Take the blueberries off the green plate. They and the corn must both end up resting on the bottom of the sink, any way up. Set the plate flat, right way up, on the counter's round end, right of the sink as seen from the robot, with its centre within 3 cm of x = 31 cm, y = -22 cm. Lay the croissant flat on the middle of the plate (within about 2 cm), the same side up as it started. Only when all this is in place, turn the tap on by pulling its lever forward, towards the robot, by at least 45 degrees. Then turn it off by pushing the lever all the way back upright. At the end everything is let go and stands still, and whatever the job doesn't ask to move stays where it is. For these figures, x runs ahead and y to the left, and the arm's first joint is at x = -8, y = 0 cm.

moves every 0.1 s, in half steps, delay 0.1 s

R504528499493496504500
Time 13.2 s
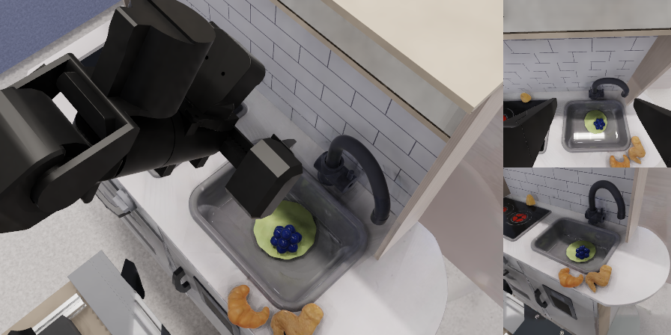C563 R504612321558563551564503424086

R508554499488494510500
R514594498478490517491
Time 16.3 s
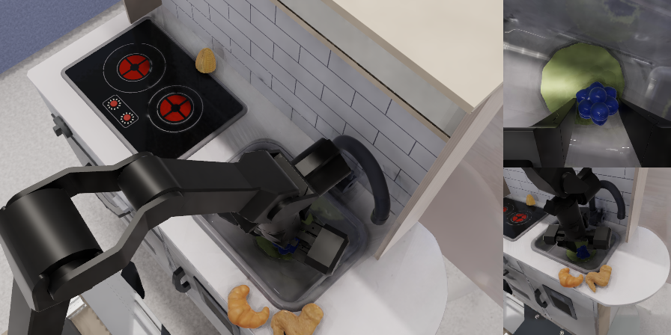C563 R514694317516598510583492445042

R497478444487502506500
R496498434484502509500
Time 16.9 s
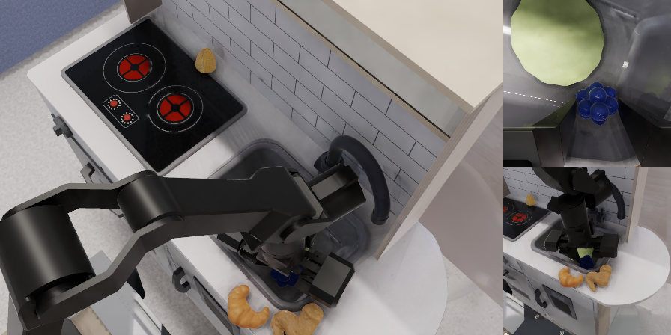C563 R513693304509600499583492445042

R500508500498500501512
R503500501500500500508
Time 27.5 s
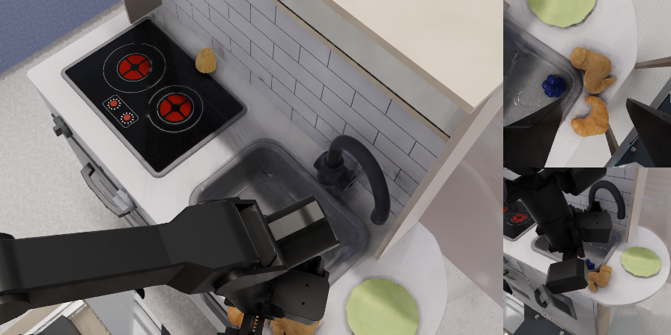C563 R505673285524597493468501405066

R463516503498534492492
R485512500499514496500
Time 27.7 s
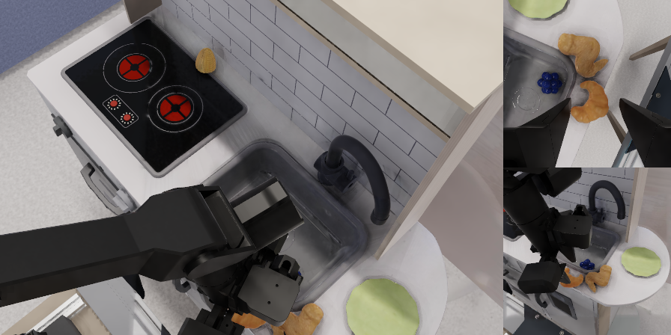C563 R500674286525596487454500411057

R496504501499504498492
hold
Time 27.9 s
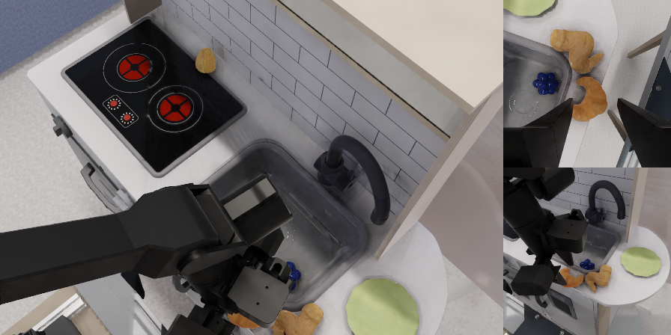C563 R499675286526595486450500413052

hold
hold
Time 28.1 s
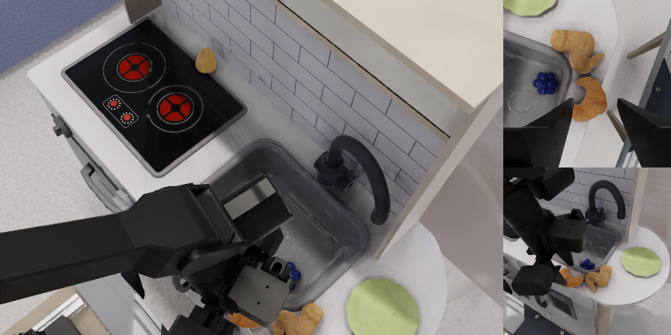C563 R499675286526595485450500413049

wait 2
R501518497
R503536497
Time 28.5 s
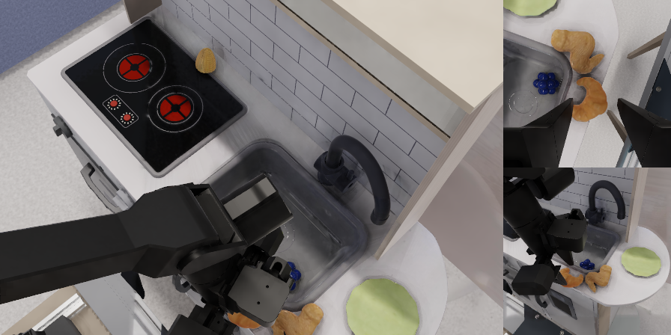C563 R499675286526595485450500413050

R505540496
R506530498
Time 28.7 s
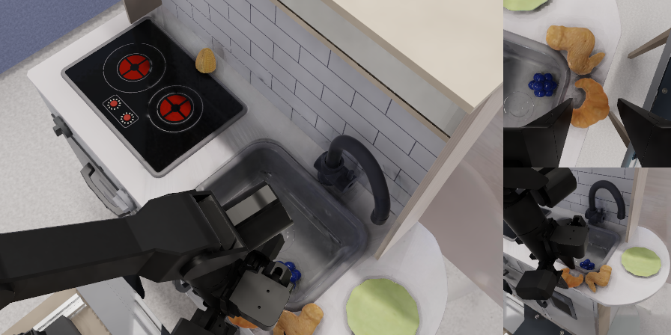C563 R499679285526595485450500413050

R504516499502500499469
R500508500502500499469
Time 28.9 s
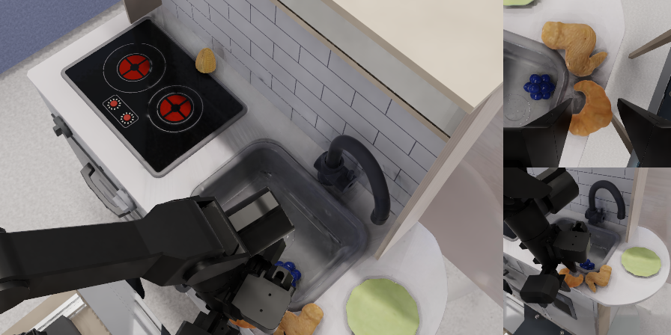C563 R500682285526595485450501413044

R501502502500500500481
R500500500500500500494
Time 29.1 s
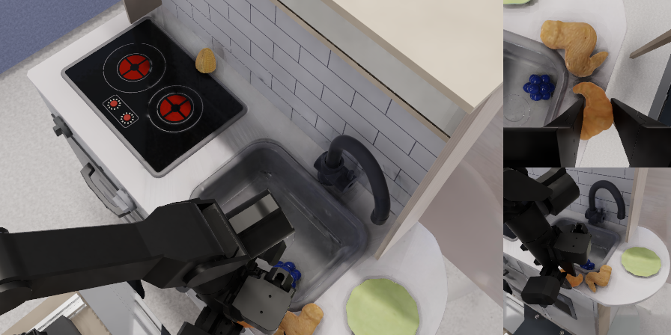C563 R500682285527595486450501413026

R500500500500500500494
R497502499500500500494
